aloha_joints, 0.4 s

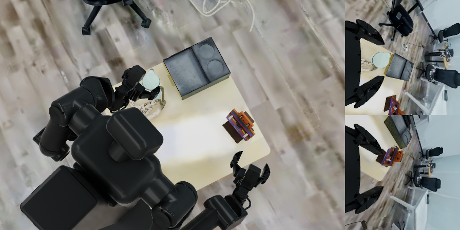R joints 32 -12 -22 -130 -6 38 30, 373 -333 206, 79 21 -58, 27 -96 1, 105. L joints 33 4 3 -162 37 79 36, 302 203 264, 69 5 -73, 7 -100 0, 105. Camera 9 -213 1981, 14 14 -98, 69 -72 0
[0.569, 0.074, 0.061, -2.829, 0.654, 1.385, 0.628, 1.00, 0.567, -0.216, -0.386, -2.275, -0.103, 0.666, 0.532, 1.00]

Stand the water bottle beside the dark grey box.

[0.556, 0.078, 0.052, -2.821, 0.682, 1.386, 0.661, 1.00, 0.567, -0.216, -0.386, -2.275, -0.103, 0.666, 0.532, 1.00]
